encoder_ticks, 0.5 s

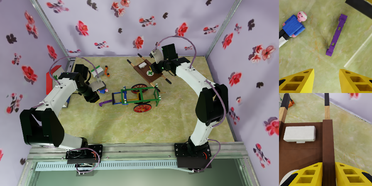R joints 21 106 90 -30 -13 -13, 467 -102 193, 56 43 -71, 61 -79 0, 17. L joints -5 86 66 -60 9 49, 294 258 128, 17 -18 -97, -81 -59 -3, 34. Camera -106 -5 847, 50 -1 -86, -1 -100 0
2286,3256,3068,1706,1903,1897,17,1988,3025,2805,1368,2156,2611,34

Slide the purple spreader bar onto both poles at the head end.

2286,3256,3068,1703,1903,1897,0,1947,3107,2791,1415,2199,2793,34
